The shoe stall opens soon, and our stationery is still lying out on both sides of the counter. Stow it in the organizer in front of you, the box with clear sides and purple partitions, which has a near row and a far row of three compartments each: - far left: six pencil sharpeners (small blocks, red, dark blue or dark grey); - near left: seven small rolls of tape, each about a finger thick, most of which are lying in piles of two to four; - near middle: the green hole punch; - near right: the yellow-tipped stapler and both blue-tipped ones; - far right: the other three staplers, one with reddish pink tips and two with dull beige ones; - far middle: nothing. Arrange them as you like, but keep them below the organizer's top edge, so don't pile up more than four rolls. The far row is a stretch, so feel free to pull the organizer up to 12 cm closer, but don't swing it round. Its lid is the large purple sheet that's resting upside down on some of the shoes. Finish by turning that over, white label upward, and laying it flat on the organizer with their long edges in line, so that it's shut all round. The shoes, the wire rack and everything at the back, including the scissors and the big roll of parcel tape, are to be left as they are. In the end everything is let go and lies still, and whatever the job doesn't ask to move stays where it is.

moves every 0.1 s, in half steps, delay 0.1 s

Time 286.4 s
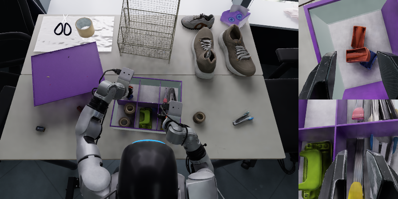C566 R515697323489567574596526491018e547689265 L473699351512586549593507464042e447658294

R565456497516516501510 L475462459509504485500e435508466
R578486495505524497507e549484474 L471476458509506485500e434506460
R584496496503524494513e552482469 L475482459507506485507
R584502496503524496512 L475494455507508485507
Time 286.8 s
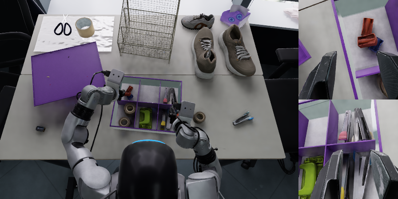C566 R526689323496559581596526486030e554687262 L466692345516583554593505465043e436659288

R584506496504524499506 L467494456509506483500
R565500501505520497500 L481490470508506487500
R567498502505522495512 L480488474508504487500
R575500499505522495512 L469492470508502487500
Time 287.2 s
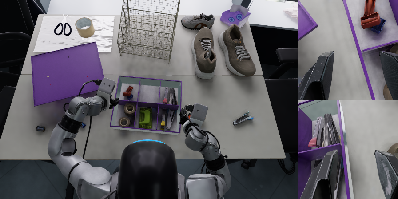C566 R538691322507558581593525474043e560685255 L461693337525579556592499461048e427661278

R592508494503528492507e528484458 L452498463508502489500
R571502498503522494500 L470490476510504490500
R571500498501522494505 L469488480512504492506
R578504495497522495505 L460492475510504492506
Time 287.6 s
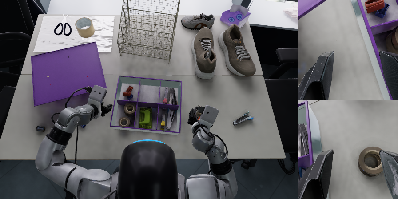C566 R550693321518558579590522463051e563683250 L454695331528577557592496460049e421660269

R595508490495528493500 L447496468509504495500
R570502494497520495500 L464488484509504495500
R568502492495520495500 L464486486509508497500
R579504490491524494500 L455490480506510499500
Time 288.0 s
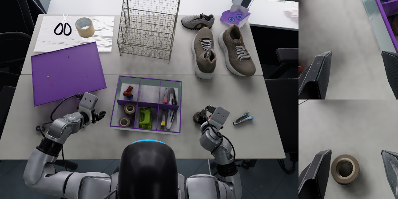C566 R563695320530560574585518451054e565681248 L446696325533575558590493457053e417656259

R592510486487528496500 L440500469504510503500
R567506489490520496500 L460490487506508501500
R569506488489520496500 L457488490508508501500
R578506485489522494500 L450492483506510503500
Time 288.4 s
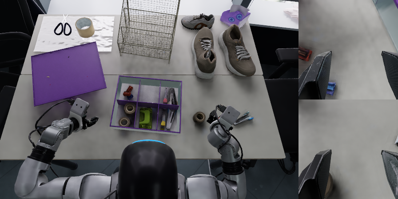C566 R573697318539564566579513441054e567679247 L440697320536575555588493452053e415653252

R588506483487526494500e509490508 L438502473503508505500
R567502487490520496500e503496509 L452494485505506505500
R559498488492518497500 L459492491506506503500
R557500488493516495500 L463496489502506502500
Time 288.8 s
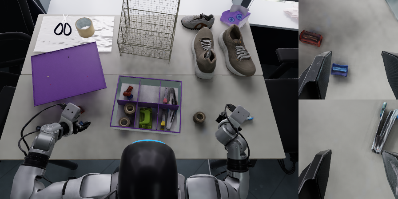C566 R584699316546568557573508432054e568678248 L432698316539575554585494447053e415652248

R555498489495516495500 L462500485
R548494492495514493500 L468500486502502502500
R540492495497512495500 L473500489502502502500
R536490494499510496500 L475500492
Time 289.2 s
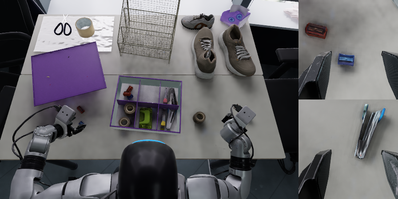C566 R591701314552570549567503426054e569677249 L428698313540575553583495444053e415651246

R532492493499508496500 L477500492
R531490495499508494500e496502510 L479500492500500500500
R531490495499508494500e496504511 L479500492
R531490495499508496500 L479502490498500502500
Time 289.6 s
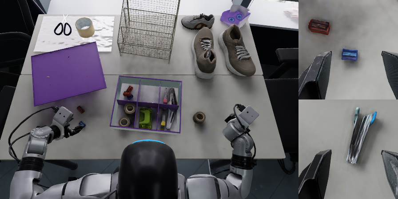C566 R594701314554570547565501424054e569677250 L426698313541574553582496443053e415652245

R526492492499506496500 L483502491
R517492497 L487500494
R514488498 L488498498
R513488498 L490498498
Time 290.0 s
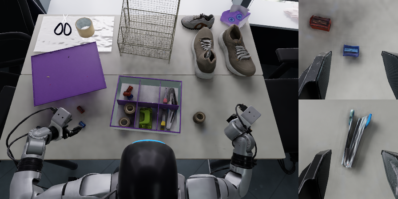C566 R596702313555571545563500423054e569677251 L425699312541575552581495442053e415652245

R511488498 L490498498
R511488498 L490498496
R508490499 L492496499
R506494499 L496498501
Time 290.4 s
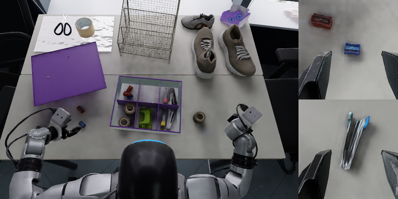C566 R597701313556570545563500422054e569677251 L423699311541575552582496443053e415651245

R504496499
hold
hold
hold
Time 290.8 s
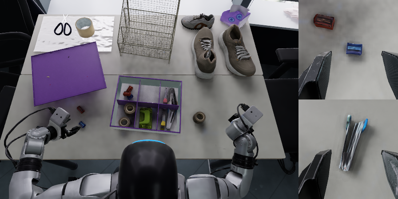C566 R597700313556569545563500422054e569677252 L423699312540575552582496443053e415652245

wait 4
R508516512497514504500 L507522507504508499500
R516532523495530507500 L511544516507514497500
R520546526492536509500 L513556517506516499500
R519556520490536508500 L509566506502512500500
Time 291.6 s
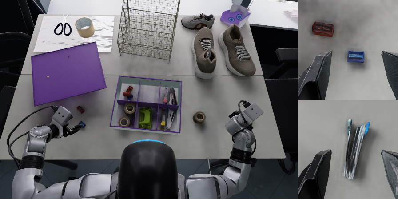C566 R599703317559572537552501415054e567677257 L425703315545571554578498438053e416655248

R514560511493522505500 L507560497498506502500
R509560506496510501500 L505552497
R504540503 L503532496
R497518504 L500516498
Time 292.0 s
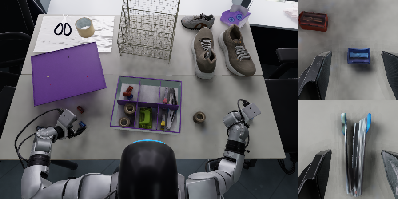C566 R602712318561574528543499410054e565678262 L426711315546572552577497436053e417661250

R495506505500498500460 L500506498500502500460
R493504505500498500460 L502502498500502500460
R493504505500498500460 L504502499500502500461
R493502505500498500478 L504502499500502500477
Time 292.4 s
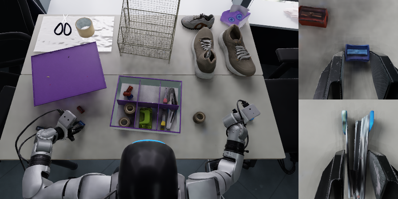C566 R602713318561574528543499410023e565678262 L425712315545572552577498436025e417661250

R493502505500498500478 L504502499500502500477
R493502505500498500479 L502502498500500500477
R495478503502496498490 L504478501500500498490
R495452503 L502454502501500496490
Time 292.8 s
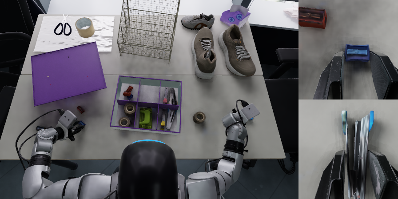C566 R602713318561574528544498410022e565678262 L426712315546572552576498435025e417661250

R499424504509492494490 L503424509506500489490
R507404505516490489490 L507404517513502482490
R503430505514492490490 L505432515511502486490
R502464502509496497490 L504462511508500491490
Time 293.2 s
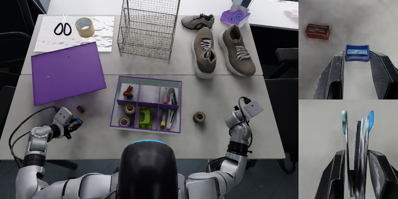C566 R601700319563569536549501413022e567677261 L426700316550568553575495434025e416656249

R504486499 L501484506505500497490
R507492497 L499488506
R507490497 L499490504
R507490497 L499492504
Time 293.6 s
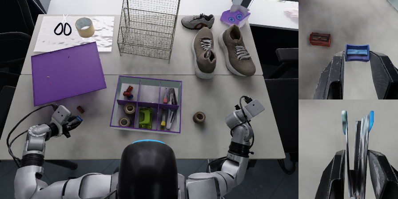C566 R601699319562569537550503413022e567676260 L426699316551567554575495434025e415655249

R504494499 L499492504
R504496499 L500496502
hold
hold
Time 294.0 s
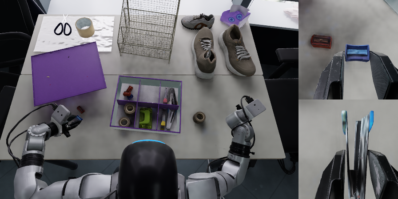C566 R601699319562568538549503413022e567676260 L426698317551566554575496434024e415655249

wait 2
R471498503504490499490 L519496518
R440494506508480499490 L540494536500498502490
R428490508510474500490 L550498537
R421488510512472500490 L553504532493498505490
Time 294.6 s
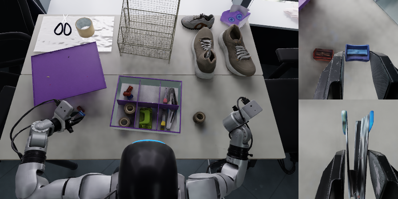C566 R596698319560567543555505417022e567678258 L430696321551565556575498434024e416655252

R417490510512472500490 L555504534493498505490
R421492509512474500490 L553506532493500505490
R419492508512472500490 L551508531493498505490
R415492507512470502490 L555510534493498505490
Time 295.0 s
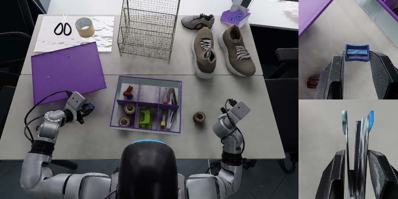C566 R583696321553563557567510427022e564681254 L440694329549567556576499435024e417656259

R419492508512472502490 L551508533495500505490
R416494505512472502490 L551510533495500507490
R412496505512470502490 L551512535494498511490
R420496504510472500490 L547510535494496511490
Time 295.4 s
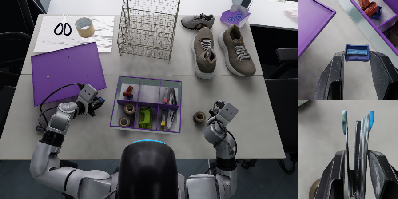C566 R568695322540559570580515442022e562684252 L452693337549568555576499435024e421660268

R420496502508474499490 L543510532494496511490
R417498500506476499490 L543510534496496513490
R409498498506476499490 L548506539498496514490
R407498496507476497490 L546506539498496514490
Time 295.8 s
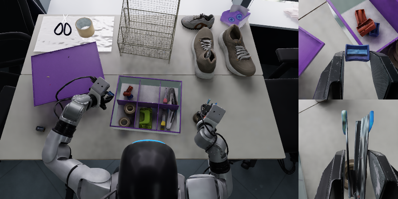C566 R556693322531555577587517453022e559686251 L459693342545571554577500436024e426661277

R407496496507474497490 L546508539498496514490
R407498496507474497490 L546506539497496516490
R405498496505474497490 L546504539497496516490
R406498494505476497490 L544504538497496516490
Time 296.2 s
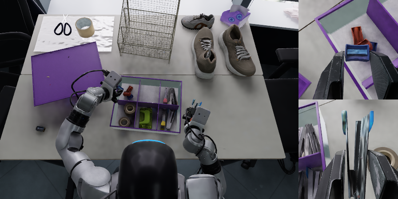C566 R540693322519551584593517468022e554689253 L470694350540574554578504437024e436661287

R408498494505476497490 L542504536500496514490
R410498492507476497490 L542502538500496514490
R410498492507476497490 L544498538501496516490
R437514491499484496490 L527520529499498516490
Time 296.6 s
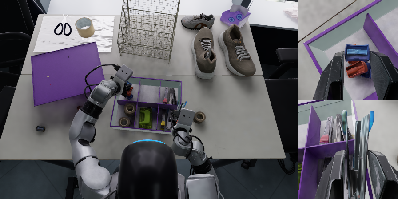C566 R526692321509548587597515481022e549691255 L478694356535577553579506439024e445660293

R465532490490494496490 L509542516497498516490
R488546490485502495490e474510487 L501550508497500516490
R492548490483504495490e470512485 L507546505496502513490
R492544490485502495490 L505544505498502514490
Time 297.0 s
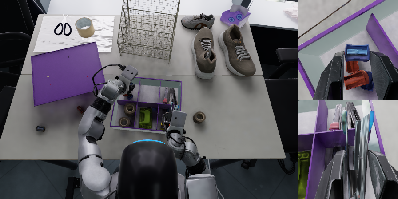C566 R523698319510554584598510481022e546692254 L479703357529582550580507441024e451660295

R495540491487502496490 L505542507498502514490
R493526493492500499514 L506520509502504511514
R487512494496498501507 L503506507503504509509
R487504496 L500504498501504508506
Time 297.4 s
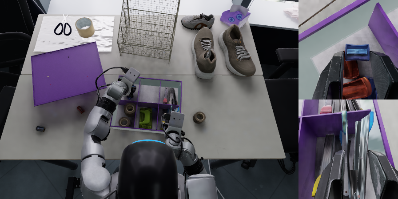C566 R523703319512558581598508481030e544693253 L479709358526584548581508442033e455661295

R491504494 L508494501503504507500
R491504494 L510492504505506507500
R490504496 L510492504503506507500
R492504497 L509490506505504505500
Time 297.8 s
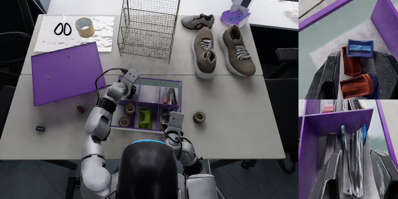C566 R523703318513558580598507480029e544693253 L479709357526584548580509441033e455661295

R492502499 L506492503
R491474503507496505500 L502464500506502499500
R490446508515494507500 L500436500507504493500
R500436510517490509500 L493418493508504489500
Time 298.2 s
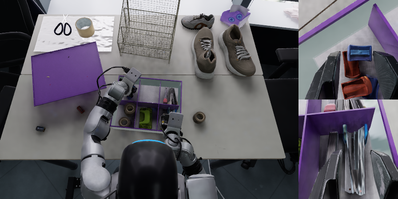C566 R522701318512557581598508481029e543693253 L479705358525583550579512440033e454660295

R510446510513488506500e508496514 L496414487508504487500
R517458507509488506500e512496510 L497418485508504487500e467490492
R525468506508486503508 L479450472504506487510e454504482
R531474508504484501508 L452474463502504488510
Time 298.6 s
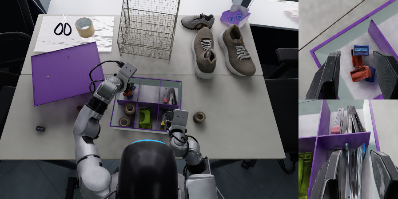C566 R525692320504551586598513488031e547692255 L477692356532578553578510438037e444658293

R537480507502484500505 L434486458502504490506
R544492506500480500509 L449488453502508488511
R554504505498478500508 L449490455502508488510
R562512505496480497505 L449488456504508487505
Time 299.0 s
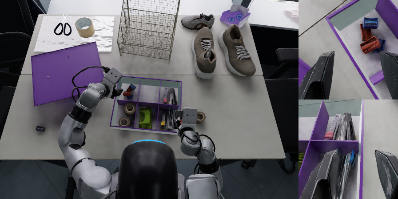C566 R531691321496551586599511498041e554688255 L464692349533578553578509438049e434659286

R554510505492484499500 L446490462504506487509
R552506505489490496500 L443492464504506487509
R546506502485490495500 L441492467504506487505
R528502501490494498500 L465488482506504489500
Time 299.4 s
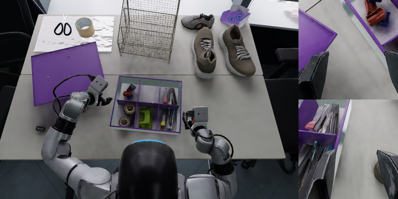C566 R540694321489557582599509507043e563683251 L452693341538577552577505436060e425659276

R528500501490494498500 L462490485506504489500
R531500499488494498500 L447496480504502490500
R541502499483492495500 L425502475501500492500
R539502497483492495500 L425500479503500492500
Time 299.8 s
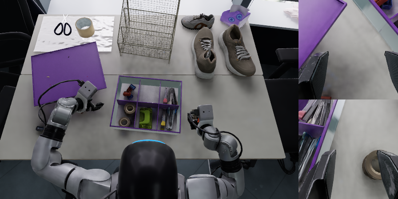C566 R546696320487565575599507512043e568678252 L442695335543575550575501434060e420657269

R541502497483494495500 L422502482505500493500
R537502496485494495500 L422502484505498495500
R528498501490496496500e524460502 L441498492505498497500
R526496503492498497500e522460500 L449496491
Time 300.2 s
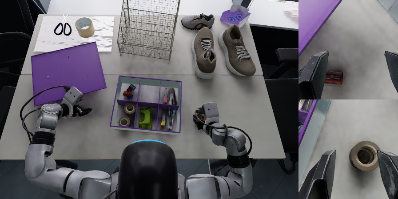C566 R551697319485572567599505516043e571673253 L432696332547573550575498434060e418656264

R524496502492500499500 L451500491502498498500
R520496501492500501500 L451502489
R518492503496498499500 L455500492
R516492503496498499500 L467504490500498498500
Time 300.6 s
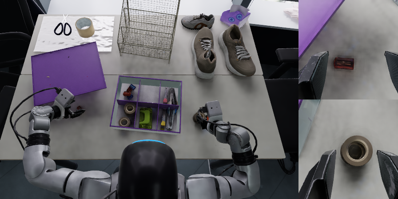C566 R554698318485577563598504518043e574668254 L425697330547572551574498433060e418656264

R517492505 L471504491
R517490505498502498500e510474500 L473504493
R517490505e511472498 L475502494
R515490505500500498500 L475502494500498498500
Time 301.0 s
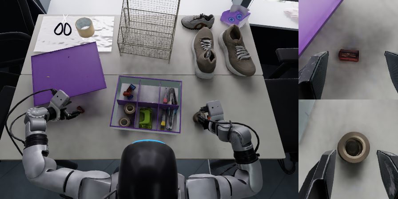C566 R556699318486579560598503519043e575666254 L422697329548572551574497433060e418656264

R510492504 L475504492
R511490506 L481502495
R511488508 L487502496
R511486508 L492500497
